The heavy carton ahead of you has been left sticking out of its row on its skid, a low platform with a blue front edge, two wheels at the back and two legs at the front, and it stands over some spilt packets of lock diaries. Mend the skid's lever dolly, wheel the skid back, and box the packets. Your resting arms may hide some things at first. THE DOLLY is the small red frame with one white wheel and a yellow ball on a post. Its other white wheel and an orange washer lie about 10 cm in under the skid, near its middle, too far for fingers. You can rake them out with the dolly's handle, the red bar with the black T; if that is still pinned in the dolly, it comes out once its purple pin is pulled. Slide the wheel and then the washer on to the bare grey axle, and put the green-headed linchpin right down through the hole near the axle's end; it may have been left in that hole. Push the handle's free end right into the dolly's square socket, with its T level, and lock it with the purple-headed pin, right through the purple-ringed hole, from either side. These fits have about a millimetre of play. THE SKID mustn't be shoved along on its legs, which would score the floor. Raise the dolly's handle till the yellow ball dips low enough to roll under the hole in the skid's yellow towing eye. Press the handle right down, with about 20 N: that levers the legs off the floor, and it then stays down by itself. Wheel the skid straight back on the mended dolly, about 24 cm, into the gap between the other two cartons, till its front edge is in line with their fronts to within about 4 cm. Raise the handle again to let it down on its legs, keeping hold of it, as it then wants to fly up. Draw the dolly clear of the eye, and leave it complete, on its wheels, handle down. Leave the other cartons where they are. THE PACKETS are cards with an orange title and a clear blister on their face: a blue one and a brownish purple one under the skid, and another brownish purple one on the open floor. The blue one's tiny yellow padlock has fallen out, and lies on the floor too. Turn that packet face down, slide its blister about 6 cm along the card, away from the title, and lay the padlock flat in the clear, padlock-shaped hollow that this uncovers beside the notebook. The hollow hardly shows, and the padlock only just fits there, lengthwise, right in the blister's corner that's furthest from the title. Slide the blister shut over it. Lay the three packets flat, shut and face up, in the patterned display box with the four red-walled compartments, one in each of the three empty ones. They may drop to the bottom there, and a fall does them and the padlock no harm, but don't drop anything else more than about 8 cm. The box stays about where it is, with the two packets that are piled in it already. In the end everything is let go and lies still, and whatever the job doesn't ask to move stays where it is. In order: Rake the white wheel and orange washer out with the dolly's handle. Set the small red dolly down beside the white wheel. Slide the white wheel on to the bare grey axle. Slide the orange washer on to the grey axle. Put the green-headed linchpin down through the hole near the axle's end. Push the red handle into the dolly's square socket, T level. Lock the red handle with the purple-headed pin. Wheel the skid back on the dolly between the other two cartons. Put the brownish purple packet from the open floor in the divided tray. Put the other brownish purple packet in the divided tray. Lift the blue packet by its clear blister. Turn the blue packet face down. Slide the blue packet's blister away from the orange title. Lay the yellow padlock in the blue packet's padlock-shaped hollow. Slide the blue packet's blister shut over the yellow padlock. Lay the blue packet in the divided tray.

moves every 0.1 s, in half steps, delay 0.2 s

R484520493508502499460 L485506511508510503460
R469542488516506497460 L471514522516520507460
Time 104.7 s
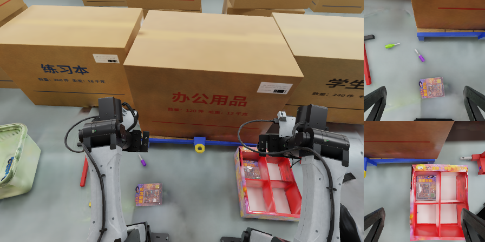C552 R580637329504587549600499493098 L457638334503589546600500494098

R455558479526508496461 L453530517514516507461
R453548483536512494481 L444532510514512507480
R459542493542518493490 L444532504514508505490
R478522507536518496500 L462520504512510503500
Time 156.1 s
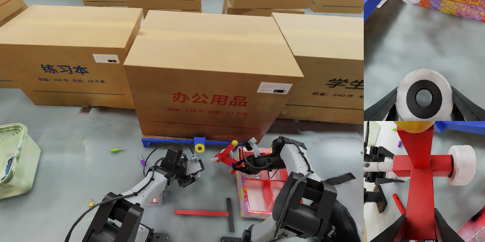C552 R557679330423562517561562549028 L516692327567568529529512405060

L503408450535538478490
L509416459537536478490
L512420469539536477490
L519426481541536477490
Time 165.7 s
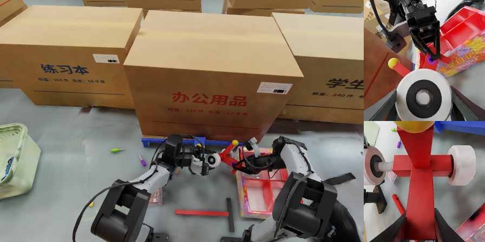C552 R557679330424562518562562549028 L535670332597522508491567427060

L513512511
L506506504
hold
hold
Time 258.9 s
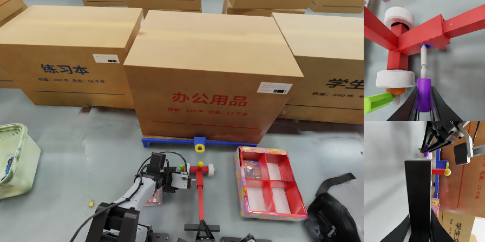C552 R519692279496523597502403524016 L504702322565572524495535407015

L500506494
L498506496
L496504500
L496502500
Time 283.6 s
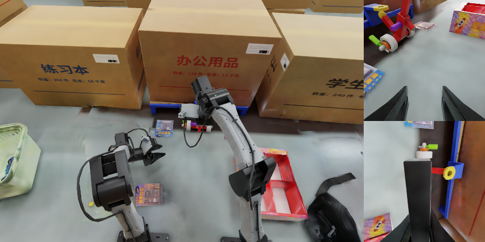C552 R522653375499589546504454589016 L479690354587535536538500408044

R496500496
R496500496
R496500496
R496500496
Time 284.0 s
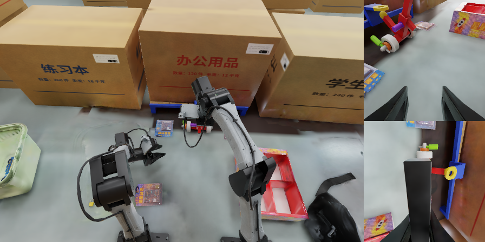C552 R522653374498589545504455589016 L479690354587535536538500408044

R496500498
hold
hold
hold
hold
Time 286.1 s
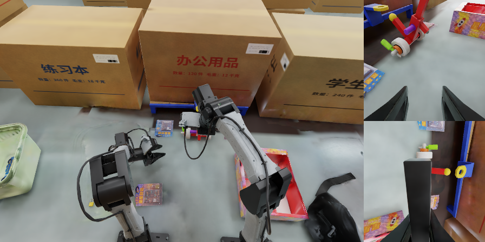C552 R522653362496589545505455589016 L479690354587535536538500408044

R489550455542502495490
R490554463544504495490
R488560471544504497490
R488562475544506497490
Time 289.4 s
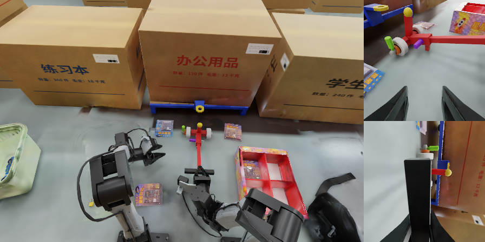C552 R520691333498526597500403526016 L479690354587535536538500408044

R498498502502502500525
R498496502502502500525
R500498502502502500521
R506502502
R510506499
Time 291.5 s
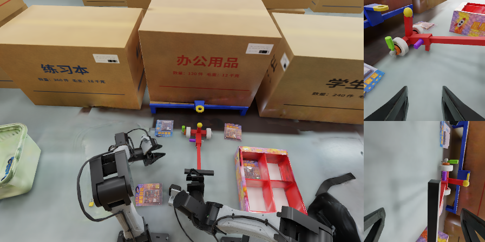C552 R507690319488555583504417556098 L479690354587535536538500408044

R452526463438486508500
R453524461437484510500
R451518461437486510500
R451516461439486512500
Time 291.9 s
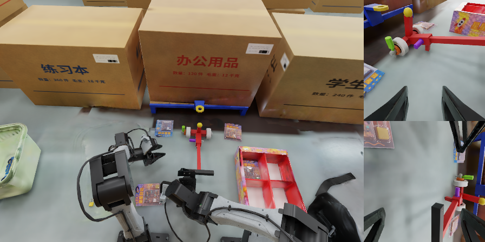C552 R499689318479570568505431572098 L479690354587535536538500408044

R449516459439484510500
R449516457439484510500
R449514457437486512500
R449512455437486512500
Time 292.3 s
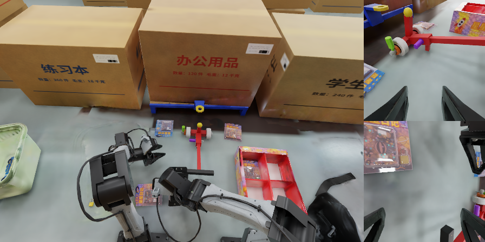C552 R488690316470584544503454589098 L479690354587535536538500408044

R451510453437486512500
R449510459439486512500
R454510465445488512500
R468508470456492509500
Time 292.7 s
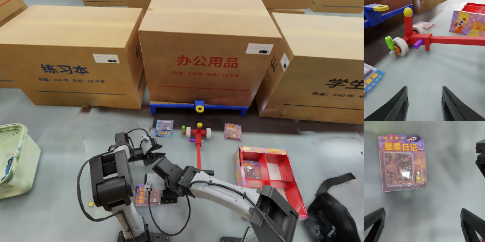C552 R479691314462590520499477597098 L479690354587535536538500408044

R482516471466494506500
R492520472474496504500
R495524480478498501500
R495522486482498501500
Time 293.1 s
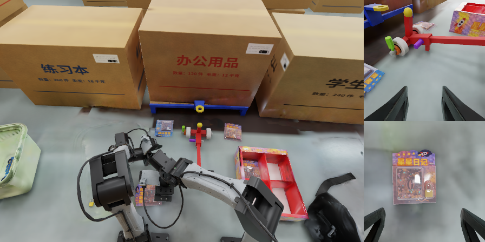C552 R474693313458591507496491600098 L479690354587535536538500408044

R493518488484500503500
R491514491486500505500
R490512493486500505500
R492516493486500503500
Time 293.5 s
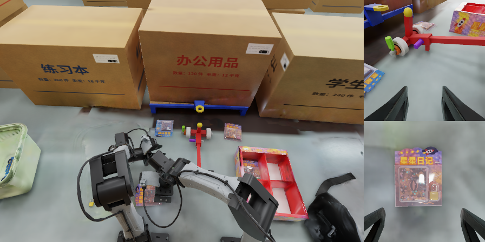C552 R474696312459591503496495600098 L479690354587535536538500408044

R495512492486500503500
R495504490488500503500
R495496490490500505500
R495496490490500503500
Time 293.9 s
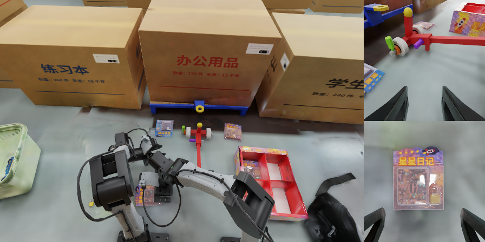C552 R473699312459591501496497600098 L479690354587535536538500408044

R497496490490500503500
R497496490490500503500
R501500490490500501500
R503502490492500501500
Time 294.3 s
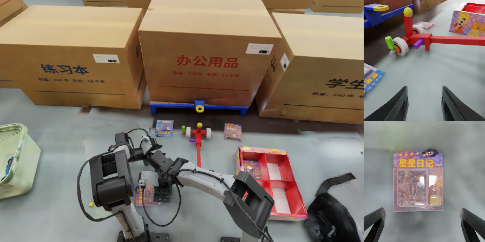C552 R472698313458591501496497600098 L479690354587535536538500408044

R503504492
R504502496
R504504498
R504504500
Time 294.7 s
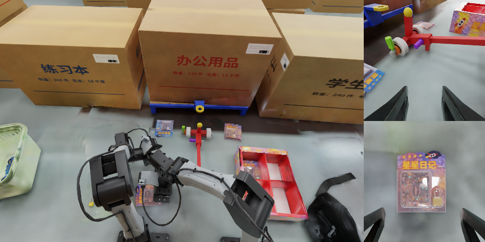C552 R472698311457590497495501600098 L479690354587535536538500408044

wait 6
R494512500502500502500
R486522503506500504500
R490538501
R492544499504500500500
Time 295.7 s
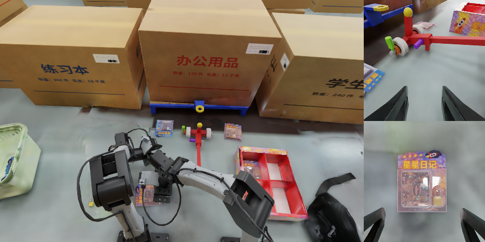C552 R472699312457590498496501600098 L479690354587535536538500408044

R494542500
R492526503
R494520500
R494518500504500502500
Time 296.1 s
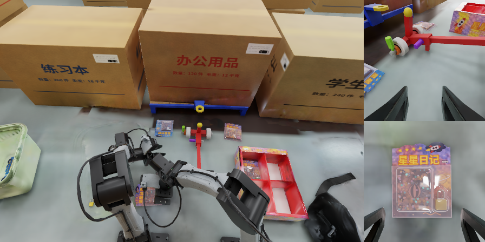C552 R473706311458590497496502600098 L479690354587535536538500408044

R494520498
R496520498502500498500
R498520496
R498520496
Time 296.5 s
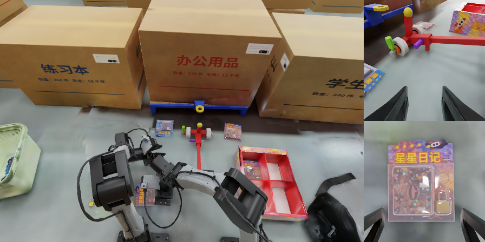C552 R473708311457590497496501600098 L479690354587535536538500408044

R498516496
R496512498
R494506498
R494502498
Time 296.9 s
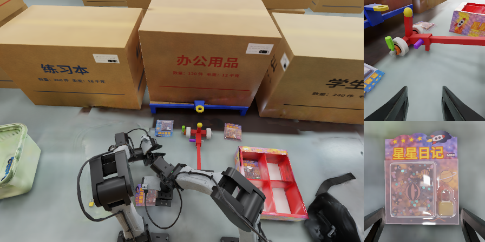C552 R473711311458591497496502600098 L479690354587535536538500408044

R496502498
R496502498
R498502498
hold
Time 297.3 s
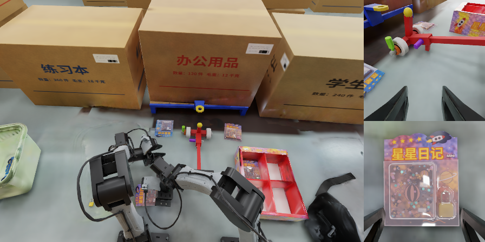C552 R473711311458591497496501600098 L479690354587535536538500408044

hold
hold
hold
hold
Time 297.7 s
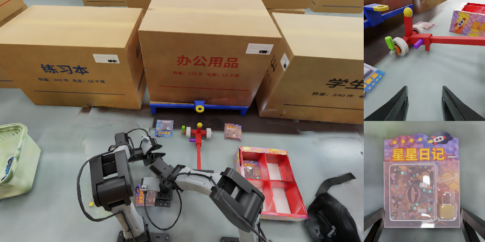C552 R472712311458591498496500600098 L479690354587535536538500408044

R500500500500500500460
R500500500500500500460
R500500500498500500460
R500500500498500500460
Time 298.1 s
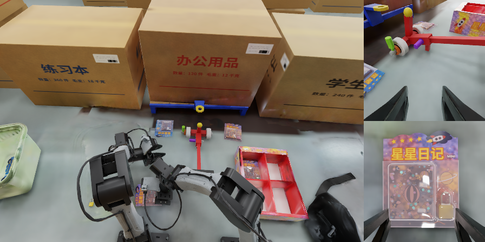C552 R472712311458591498496500600081 L479690354587535536538500408044

R500500498498500500460
R512490493496502494490
R523480486491504489490
R543450487491514487490
R561422490493524488490
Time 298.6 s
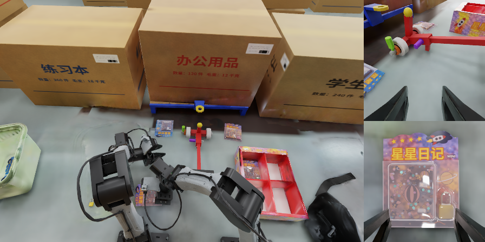C552 R473712311458591498497501600080 L479690354587535536538500408044

R593400488497536488490
R610392489501544490490
R629400484501546488490
R635412477499546484490
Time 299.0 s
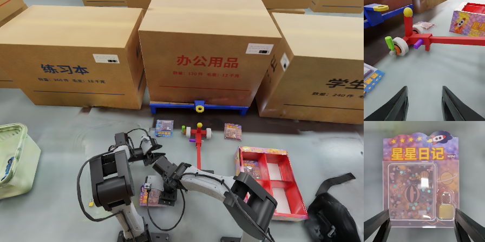C552 R481702308463593499507504600080 L479690354587535536538500408044

R637418473497544484490
R636420469497544482490
R636420467497542484490
R636422465497542484490
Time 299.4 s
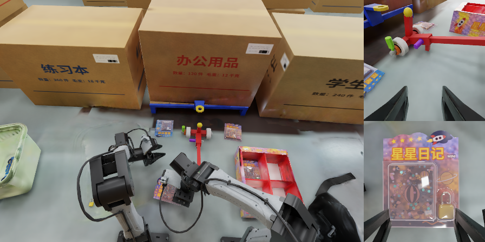C552 R499687306467594508529502596080 L479690354587535536538500408044

R634420467497540484490
R628416468499538486490
R622412472503536488490
R623414474505534490490
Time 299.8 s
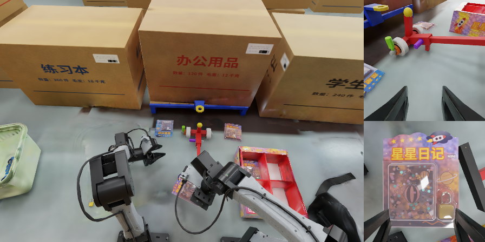C552 R521674302476596514551500586080 L479690354587535536538500408044

R617430480508536494490
R609446487510536495490
R585462489510526495490
R581474489510522495490
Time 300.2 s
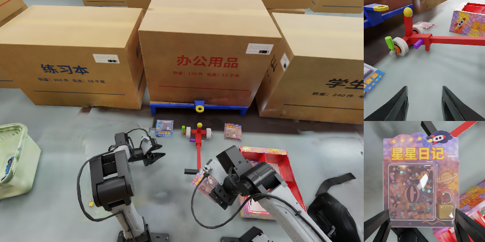C552 R536663301481596522567497574080 L479690354587535536538500408044

R583484487510522493490
R585488487510522493490
R583502481506520494490
R581516479501520492490
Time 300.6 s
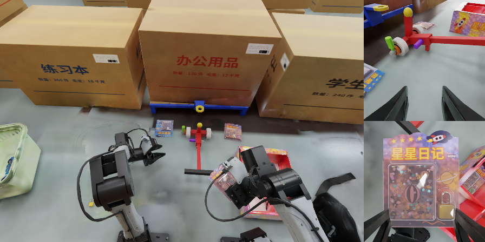C552 R550660301488595528580493560080 L479690354587535536538500408044

R581526477502520494490
R549516483502508496490
R549512487506506496490
R554512493508504494490
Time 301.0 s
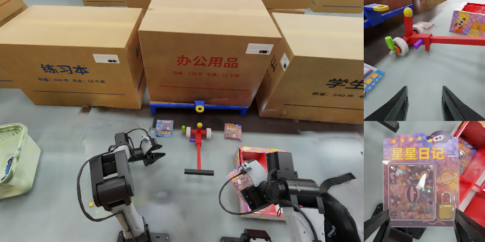C552 R565664298497596529590490543080 L479690354587535536538500408044

R574522491508514494490
R550514497508504494490
R548510501509504491490
R556510502509508491490
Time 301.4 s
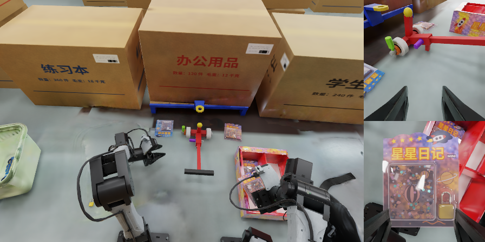C552 R576668296502596529594489531080 L479690354587535536538500408044

R576518497509518491490
R558512500509510491490
R558512504509508489490
R564512504509510489490
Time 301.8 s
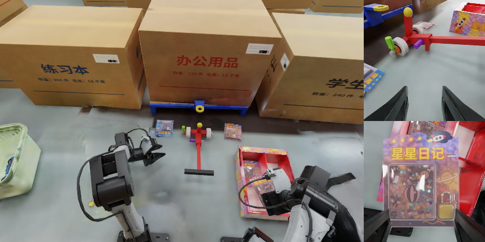C552 R588671294509595530597485518080 L479690354587535536538500408044

R576514499509518489490
R566510502507514490490
R554508505507510492490
R544508503507508492490
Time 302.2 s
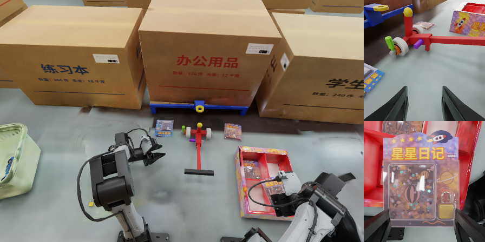C552 R598675293514595528598483507080 L479690354587535536538500408044

R540506497508510494490
R532506498506508496490
R528504500506506496490
R522502503504504496490
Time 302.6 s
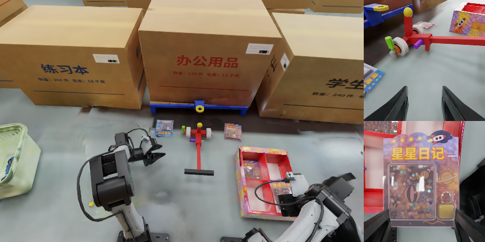C552 R604678292517594528598482500080 L479690354587535536538500408044

R520502501504504496490
R520500499504504496490
R520500497504506496490
R518500497504504496490
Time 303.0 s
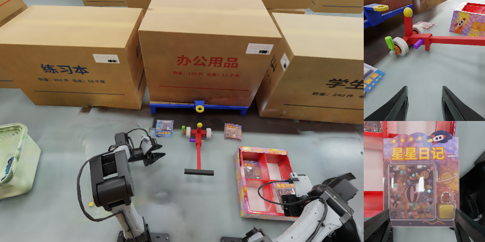C552 R607679292519594527598482497080 L479690354587535536538500408044

R512500499
R506498502
R502496502
R502494502
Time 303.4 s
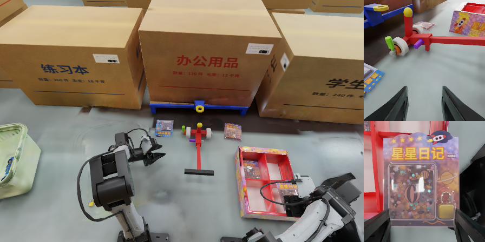C552 R609680291520594527598481494080 L479690354587535536538500408044

R502494502
R502494502
R500496500
R500496500
R500496500
R500496502
hold
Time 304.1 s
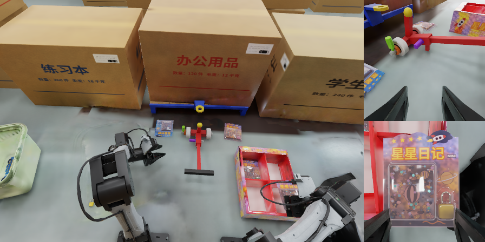C552 R609679291521594528598480494080 L479690354587535536538500408044

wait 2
R504502502
R510506503502500496490
R510518503
R508530501
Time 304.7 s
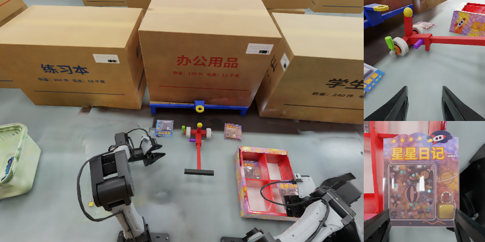C552 R610679292521593529598479495080 L479690354587535536538500408044

R504536498498498498490
R502536496
R500524496498500500490
R500512496
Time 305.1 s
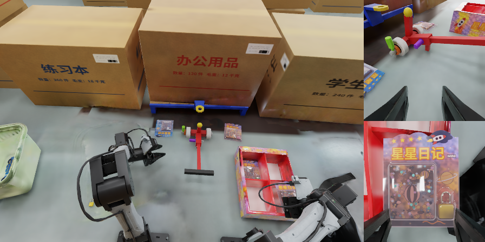C552 R610685291521594528598480496080 L479690354587535536538500408044

R500502500500504500490
R498500504500508500490
R495502508500506500490
R491502513500506500490
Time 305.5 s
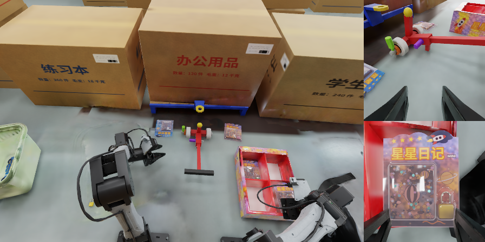C552 R609686291521594528598480495080 L479690354587535536538500408044

R491508515
R495512512498504498490
R498518506498504498490
R500520504498502498490
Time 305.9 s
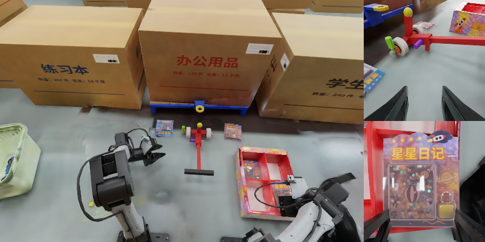C552 R608687294520593529598480495080 L479690354587535536538500408044

R502516504
R502514504
R500514502
R498518502498500500490
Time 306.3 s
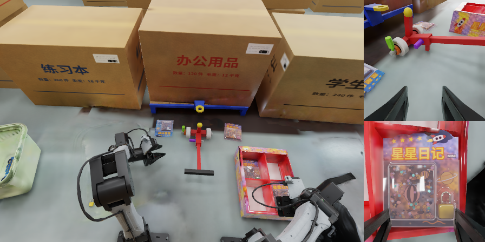C552 R607690294521594529598480495080 L479690354587535536538500408044

R500512502
R502506502
hold
hold
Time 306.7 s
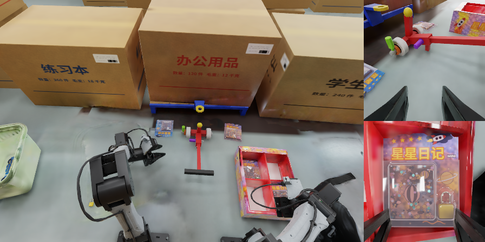C552 R607691293520594528598480496080 L479690354587535536538500408044

hold
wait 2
R500502500500502500514
R500500500500502500509
R500500500500502500508
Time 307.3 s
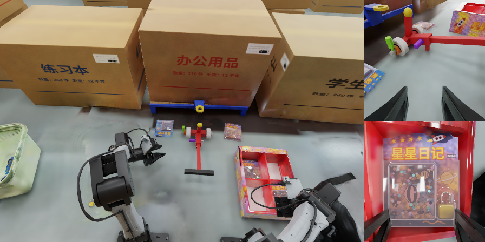C552 R607692294521594528598480496080 L479690354587535536538500408044

R492502497
R494502496
R494502494
R494502494
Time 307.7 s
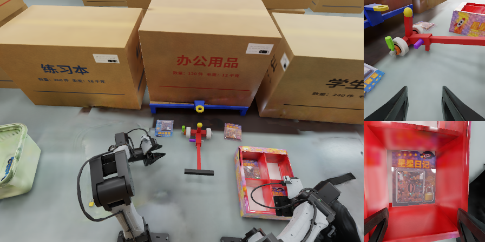C552 R608691294522593529598478495089 L479690354587535536538500408044

R494502496
R496502496
R492498495496500504500
R485494491494500506500
R485482491494498506500
R487472491496498506500
R492460493
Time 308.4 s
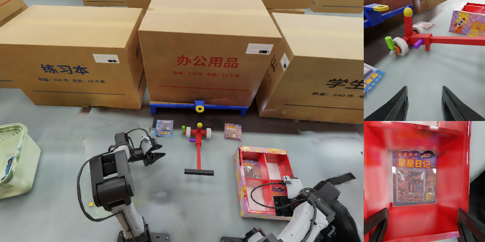C552 R606691294520594527598480495088 L479690354587535536538500408044

R494450494498498502500
R504438504502498496500
R517428511505498492500
R519444511507498490500
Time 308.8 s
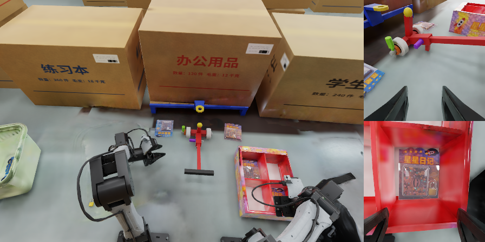C552 R605687292517595525599484495088 L479690354587535536538500408044

R514464507505498492500
R508484503
R508486505
R510484507504498494500
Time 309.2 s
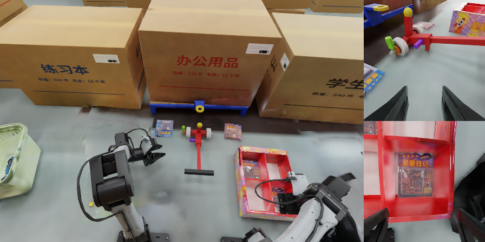C552 R606681293519595526598482495088 L479690354587535536538500408044

R510484505504498494500
R510484505504498494500
R508488505
R506492504
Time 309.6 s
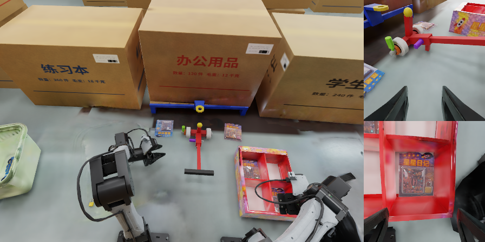C552 R606680293519594527598481495088 L479690354587535536538500408044

R504496504
R504496504
R502498502
hold
